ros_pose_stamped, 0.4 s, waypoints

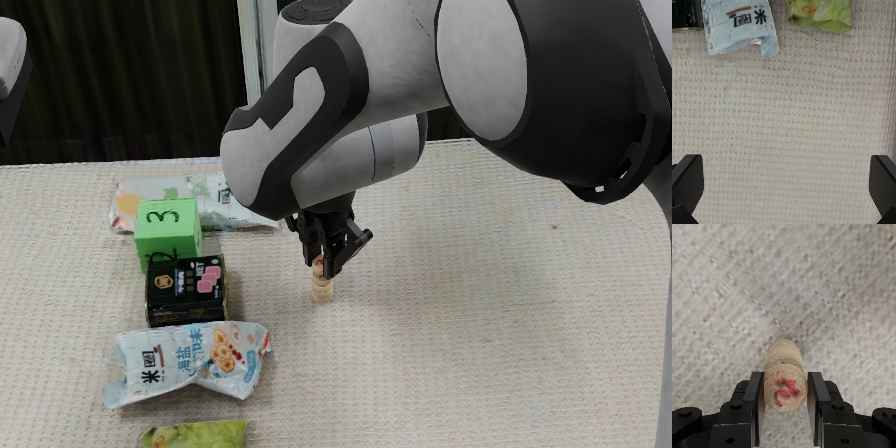R 521 -35 74, -1 0 -100, -71 -70 0, 22. L 340 250 312, 2 -1 -100, -100 -2 -2, 85. Camera -131 -27 800, 70 -3 -72, -4 -100 0
right_pose: {position: {x: 0.5214, y: -0.0349, z: 0.0738}, orientation: {x: -0.922, y: 0.387, z: 0.004, w: 0.001}}
right_gripper: {position: 0.0223}
left_pose: {position: {x: 0.3403, y: 0.2497, z: 0.3120}, orientation: {x: -0.714, y: 0.700, z: -0.011, w: 0.001}}
left_gripper: {position: 0.0849}

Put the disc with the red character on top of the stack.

right_pose: {position: {x: 0.5223, y: -0.0339, z: 0.0712}, orientation: {x: -0.922, y: 0.387, z: 0.002, w: 0.000}}
right_gripper: {position: 0.0003}
